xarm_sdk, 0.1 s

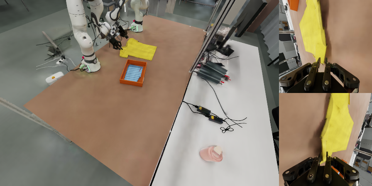R 108 -133 52, 67 21 -72, 61 41 68, 22. L 29 131 64, 69 17 -70, -71 0 -70, 22. Camera 873 -1142 877, -24 53 -81, 88 48 5
right.set_servo_cartesian([108.3, -132.9, 51.6, 136.4, 8.4, 116.0])
right.set_gripper_position(213)
left.set_servo_cartesian([28.7, 130.8, 63.7, -134.9, 6.9, -83.1])
left.set_gripper_position(215)

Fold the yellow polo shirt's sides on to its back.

right.set_servo_cartesian([110.9, -132.0, 48.3, 136.0, 8.0, 114.0])
right.set_gripper_position(391)
left.set_servo_cartesian([25.2, 134.6, 60.8, -135.6, 8.5, -83.1])
left.set_gripper_position(386)
